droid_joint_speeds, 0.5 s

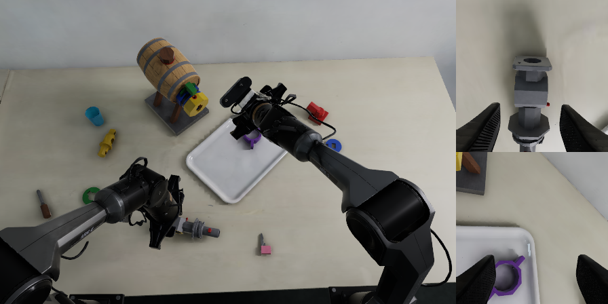R joints 32 114 -81 -33 25 10, 472 -73 156, 68 14 -72, 57 -72 40, 71. L joints -35 95 -50 -8 48 -108, 209 125 79, -2 -7 -100, 97 -23 0, 53. Camera 2 -4 857, 44 -1 -90, -3 -100 0

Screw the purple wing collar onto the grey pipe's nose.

[-0.15, 0.09, 0.12, 0.79, 0.09, -0.76, 0.29, 0.00, 0.00, 0.00, 0.00, 0.00, 0.00, 0.46]
